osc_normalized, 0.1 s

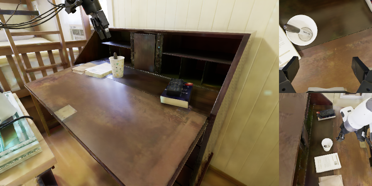R 474 -82 212, 25 -22 -94, -27 -95 15, 84. Camera 72 -672 284, 65 60 -47, 68 -73 0

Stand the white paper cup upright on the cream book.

[0.031, 0.059, -0.052, -0.032, -0.074, -0.081, -0.99]
